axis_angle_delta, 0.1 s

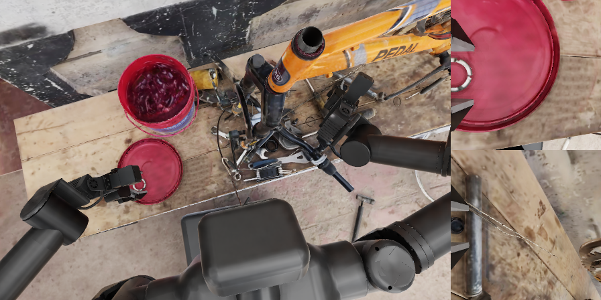R 441 -422 49, 60 -55 -58, -68 -73 0, 36. L 268 272 33, 4 -46 -89, -99 -10 1, 54. Camera 165 24 969, 16 -3 -99, -19 -98 0

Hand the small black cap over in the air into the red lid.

right position: 0.1 -0.1 -0.4; rotation: -0.65 0.49 -0.58 0.1; gripper: 3.5
left rotation: 0.39 -0.09 0.92 0.1; gripper: 5.5
